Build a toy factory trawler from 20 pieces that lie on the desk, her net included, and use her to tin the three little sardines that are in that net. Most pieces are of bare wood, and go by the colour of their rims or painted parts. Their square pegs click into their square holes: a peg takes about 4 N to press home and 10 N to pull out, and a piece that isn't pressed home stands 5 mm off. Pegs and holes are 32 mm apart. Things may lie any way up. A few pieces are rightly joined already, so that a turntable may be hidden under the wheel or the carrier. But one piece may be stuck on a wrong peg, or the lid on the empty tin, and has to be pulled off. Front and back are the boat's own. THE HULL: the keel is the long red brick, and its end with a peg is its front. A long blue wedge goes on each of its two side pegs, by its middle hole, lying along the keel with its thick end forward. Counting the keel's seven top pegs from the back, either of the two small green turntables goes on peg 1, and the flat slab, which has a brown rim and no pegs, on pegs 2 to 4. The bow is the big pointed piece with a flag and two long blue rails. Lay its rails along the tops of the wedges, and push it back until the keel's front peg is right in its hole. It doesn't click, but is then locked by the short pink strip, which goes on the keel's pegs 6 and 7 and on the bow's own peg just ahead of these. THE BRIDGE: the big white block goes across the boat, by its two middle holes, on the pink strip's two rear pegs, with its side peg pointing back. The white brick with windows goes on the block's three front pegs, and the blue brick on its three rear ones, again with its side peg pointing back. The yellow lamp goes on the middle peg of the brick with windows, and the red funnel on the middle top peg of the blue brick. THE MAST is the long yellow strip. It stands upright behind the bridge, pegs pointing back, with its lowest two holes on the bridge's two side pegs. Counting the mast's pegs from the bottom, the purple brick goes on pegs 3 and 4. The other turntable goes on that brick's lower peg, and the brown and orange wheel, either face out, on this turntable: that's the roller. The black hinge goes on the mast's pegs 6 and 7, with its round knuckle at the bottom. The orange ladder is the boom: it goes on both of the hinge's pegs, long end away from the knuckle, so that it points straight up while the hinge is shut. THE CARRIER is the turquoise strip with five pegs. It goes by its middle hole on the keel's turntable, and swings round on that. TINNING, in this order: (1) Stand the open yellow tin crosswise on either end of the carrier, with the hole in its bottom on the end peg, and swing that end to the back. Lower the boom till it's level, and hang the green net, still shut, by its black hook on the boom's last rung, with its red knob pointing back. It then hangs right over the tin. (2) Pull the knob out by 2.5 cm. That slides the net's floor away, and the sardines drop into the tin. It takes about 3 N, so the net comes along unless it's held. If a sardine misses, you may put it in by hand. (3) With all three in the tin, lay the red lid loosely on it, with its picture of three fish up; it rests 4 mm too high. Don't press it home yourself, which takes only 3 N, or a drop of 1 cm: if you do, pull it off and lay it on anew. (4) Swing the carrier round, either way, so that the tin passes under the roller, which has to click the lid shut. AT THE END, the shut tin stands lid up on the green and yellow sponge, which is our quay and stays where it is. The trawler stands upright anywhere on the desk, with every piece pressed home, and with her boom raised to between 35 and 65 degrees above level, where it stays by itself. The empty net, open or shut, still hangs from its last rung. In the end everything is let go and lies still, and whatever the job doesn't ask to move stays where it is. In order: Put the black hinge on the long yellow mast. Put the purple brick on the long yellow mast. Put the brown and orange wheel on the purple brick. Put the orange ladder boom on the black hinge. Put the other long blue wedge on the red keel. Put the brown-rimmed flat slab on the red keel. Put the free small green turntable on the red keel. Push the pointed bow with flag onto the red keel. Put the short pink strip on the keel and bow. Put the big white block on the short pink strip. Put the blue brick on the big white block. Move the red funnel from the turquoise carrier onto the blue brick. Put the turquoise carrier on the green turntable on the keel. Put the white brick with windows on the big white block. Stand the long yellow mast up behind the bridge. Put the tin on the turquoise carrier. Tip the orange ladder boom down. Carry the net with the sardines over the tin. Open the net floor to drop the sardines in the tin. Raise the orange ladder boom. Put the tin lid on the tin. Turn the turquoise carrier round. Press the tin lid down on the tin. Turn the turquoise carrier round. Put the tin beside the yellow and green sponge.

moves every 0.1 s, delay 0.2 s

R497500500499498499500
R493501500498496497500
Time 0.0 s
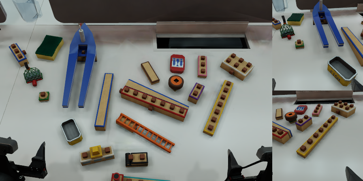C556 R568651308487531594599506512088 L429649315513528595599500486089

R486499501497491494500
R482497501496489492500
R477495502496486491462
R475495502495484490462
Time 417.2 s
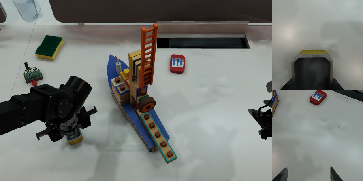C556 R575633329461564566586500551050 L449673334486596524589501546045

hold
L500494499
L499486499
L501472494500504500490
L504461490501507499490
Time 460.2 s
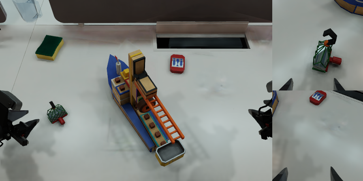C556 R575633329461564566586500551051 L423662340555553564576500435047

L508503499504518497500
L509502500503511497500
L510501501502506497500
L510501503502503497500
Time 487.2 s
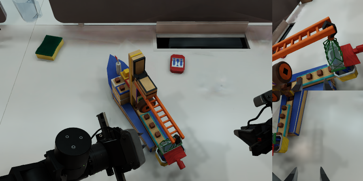C556 R562637316446569548581529550026 L504636310580534549530548418024

R518494520511501492500 L494497505513503503500
R518494520511501491500 L495497506514504503500
R522494523511502489500 L494497507517505504500
R521493522511502490500 L493497509520505505500
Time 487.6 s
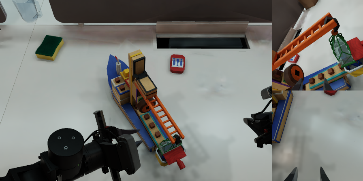C556 R569636323454567558585514551026 L501635311581529551524563426024

R517493517509501492500 L494497509521505505500
R506495508505500497500 L495498509522505505500
R499497502502499500500 L496497509522506505500
R497498500 L496497509522506505500
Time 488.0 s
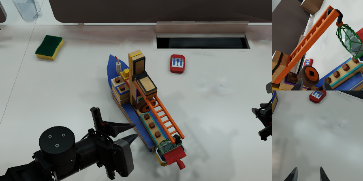C556 R575634329463565566587499550026 L499634315583519553515582445024

R498498499 L497497509521506505500
R498498499 L498498509521505505500
R498498499 L499498510521505505500
R499499499 L500497511521505505500
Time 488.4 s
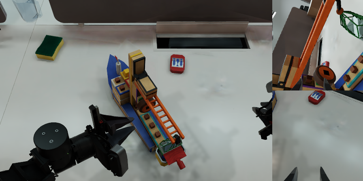C556 R575634330462565567586498550026 L498633319585512551508593465024

R499499499 L502496511521506505500
R498499499 L505494511519505504500
R498499499 L506495509515504503500
L504496507511503502500
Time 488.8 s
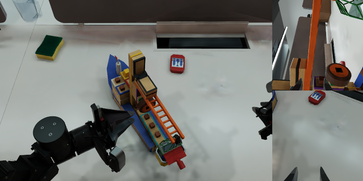C556 R575634329462564567586498550026 L498632323588504547501599490024

L504499505506501501500
L506500504
L507501504
L505501505
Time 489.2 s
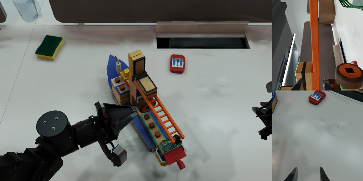C556 R575634329462564567586499551026 L500631325590500544498600503024

L502503503498499500500
L500504501
L500504501
L500504501
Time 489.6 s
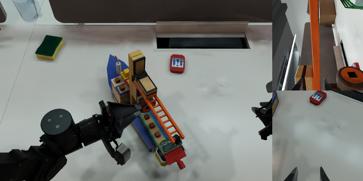C556 R575634329461564566586499551026 L502631326590500544498600503024

L499503501
L499503501
L499503501
L499503501
L499503501
L499503501
L499502501
L499502501
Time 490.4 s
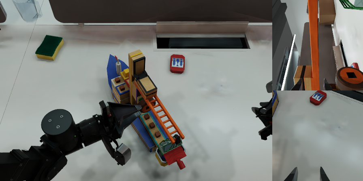C556 R575634329461564566586499551026 L502631326590500544498600502024

L500503501
L500502501
L499502501
hold
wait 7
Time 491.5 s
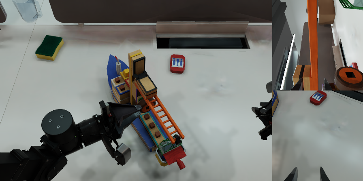C556 R575634329461564566586499551026 L502632326590501544498600501024

L505500503
L509500505499499500500
L516499508
L519500509499498499500
L518500509
L516499508
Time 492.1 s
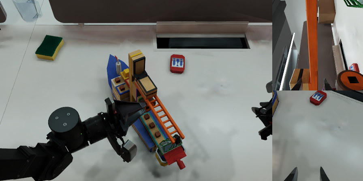C556 R575634329461564566586499551026 L506632328589501546499600501024

L512497506
L509499504
L505499502500501500490
L503500500500501500490
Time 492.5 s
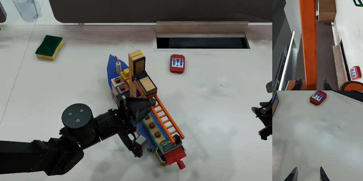C556 R575634329461564566586499551026 L511632331588500547499600500024

L502500499500501500494
L502499499
L502499499
L502499499
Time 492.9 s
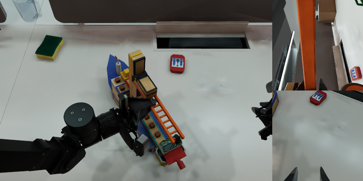C556 R575634329461564566586499551026 L511632332588501547499600500015

L502496498498501499500
L502493497496501498500
L503490497493501496500
L503487497491501494500
L503486497490501494500
L503482497490501493500
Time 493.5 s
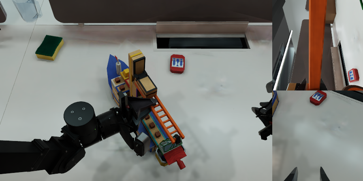C556 R575634329461564566586499551026 L512631331588502547502600493015

L502481497490501492500
L502481498491500492500
L501481500491500493500
L501481500491500493500
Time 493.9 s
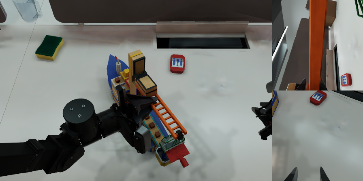C556 R575634329461564566586499551026 L512628330589503546508597479015

L500480501491500492500
L500480502491500492500
L499480503491500492500
L499480504491500492500
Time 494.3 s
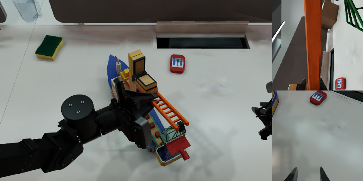C556 R575634329461564566586499551026 L512624330589503546515593466015

L498479505491500492500
L497479505492500493500
L496479507492499493500
L496480507492499493500
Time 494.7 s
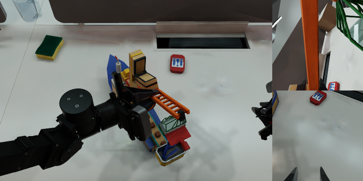C556 R575634329461564566586499551026 L512620331590503544521585452015

L495481508492499493500
L495482509492498493500
L495484509493498494500
L495487508495498495500
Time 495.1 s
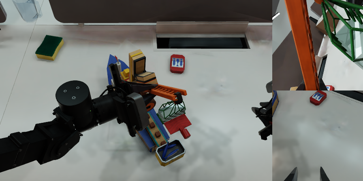C556 R575634329461564566586499551026 L512616332590502543526578442015

L495490507498498497500
L496491506500497498500
L497492506501497499513
L497492505502497499513
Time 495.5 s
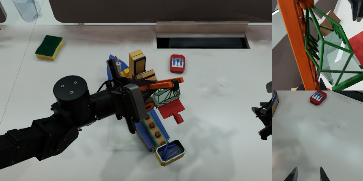C556 R575634329461564566586499551026 L511614333590502543528572437015

L497493504502498499508
L498495502
L499494501
L499494501
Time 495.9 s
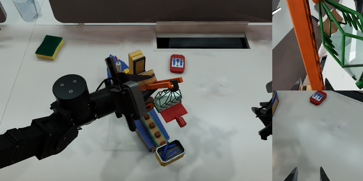C556 R575634329461564566586499551026 L510613334589501545530572438027

L499495501
L499494501
L499494501
L499495501
L499494501
L499494501
L499494501
L499495501
L499495501
L499495501
L499495501
L499495501
L499495501
L499495501
L499496501
L500496501
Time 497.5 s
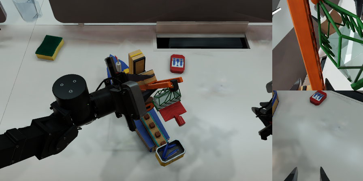C556 R575633329461564566586499551026 L510613335589501545530572438027

L500497500
hold
hold
hold
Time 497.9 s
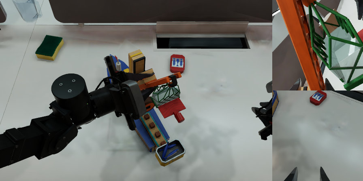C556 R575633329461564566586499551026 L510612335589500545531573439027

hold
hold
R498500500498502501500 L494500497
R496501499496503501500 L487500494
R494501499493506502500 L476503489498499500500
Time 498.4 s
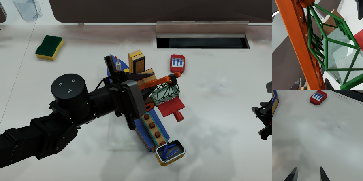C556 R574634329461564566586500551026 L510612334589500545531573439027

R493501498491508503500 L468506487496498501500
R495501498492507502500 L475508489496499501500
R495502498491508502473 L476514491491498501500
R493502498490509503473 L472520491486497501500
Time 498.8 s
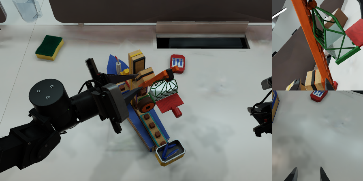C556 R571634329463569563589506545026 L499609332587498549535573442027

R491503498488510503486 L467519492485495501500
R491503498487511504500 L466521493484494501500
R491503497487512504500 L466523494482493501500
R493503497488510503500 L472522495483495501500
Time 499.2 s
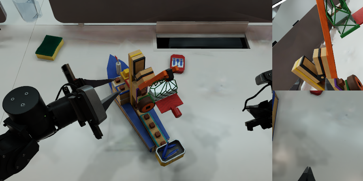C556 R568634328466574558592514537000 L487611330583502556540567437027

R492503497488510503500 L472523495483495500500
R490503497487511503500 L469524495482494500500
R492503497489510503500 L475521495484495500500
R492503497488511503500 L475522495483494500500
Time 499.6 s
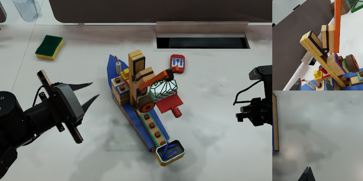C556 R563634327469581549595523522000 L472615330575512565549555433027

R490503497486512503500 L470524495481493499500
R492502497488510502500 L476522495484495499500
R492503497488510502500 L476521495483495499500
R490503496487511503500 L472521495482493499500
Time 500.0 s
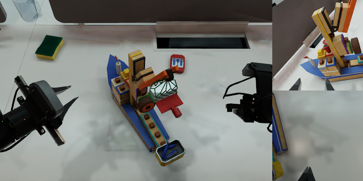C556 R560634327470586542595529509000 L462618330568520570557546432027

R492503497489509502500 L478518496484494499500
R492503496488510502500 L478518495484495498500
R490503496486511503500 L472519496482494497500
R492503496489509502500 L479516496485495497500
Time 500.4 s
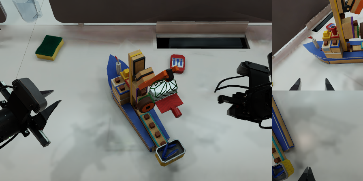C556 R556635326470590533594533495000 L451622331560531574565535432027

R491503496488510502500 L480517495484495497500
R488502496486511503500 L474518495483493497500
R491503496489509502500 L480516495486495498500
R491503495488509502500 L480517494485495497500
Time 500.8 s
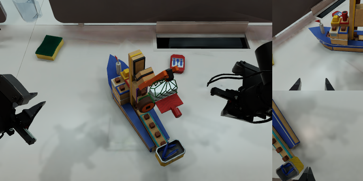C556 R552635326469592523591535479000 L440626331552541575573524436027

R488503495486511503500 L475516496483493496500
R490503495489509502500 L481515496486495497500
R489503494488509503500 L483515494486496497500
R487502495486511503500 L478516494484494497500
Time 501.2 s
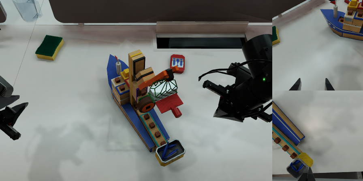C556 R547636324467594512586535462000 L428630332542553573581513443027

R483505494483513504500 L479515494485494497500
R483505493482513504500 L486513494488496497500
R483504493482513504500 L496509495493499496500
R482504492481514504500 L503507495496501496500
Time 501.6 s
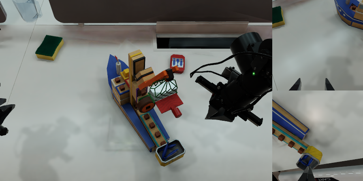C556 R542637324464593502579532448000 L420632332537562569586506449027

R482505492481514504500 L506505496497502496500
R481506492482514504500 L507505496497502496500
R481506491482513504500 L507505496497502496500
R480506491482513504500 L507506496497502496500
